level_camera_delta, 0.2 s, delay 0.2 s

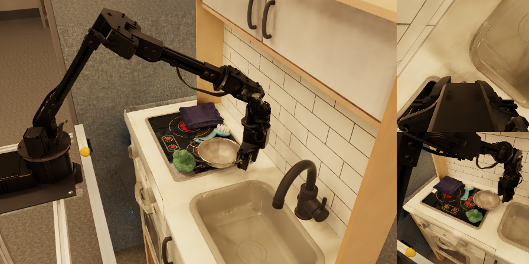R 103 485 614, -3 100 0, -47 -1 -88, 35. Camera 592, 0 56 83, 100 0 0

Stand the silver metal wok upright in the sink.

R499477493500481499465
